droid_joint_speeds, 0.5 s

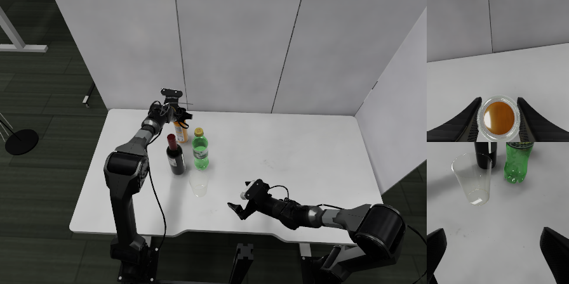R joints 53 88 -24 0 -21 -2, 217 -24 125, 49 66 -57, 80 -60 0, 94. L joints -8 113 -89 0 29 0, 534 230 171, 64 -9 -76, -15 -99 0, 34. Camera -179 37 1024, 56 4 -82, 6 -100 -1

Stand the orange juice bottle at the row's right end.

[-0.12, -0.36, 0.18, 0.04, 0.17, -0.03, 0.04, 0.00, -0.02, -0.02, 0.00, 0.04, 0.00, 0.85]
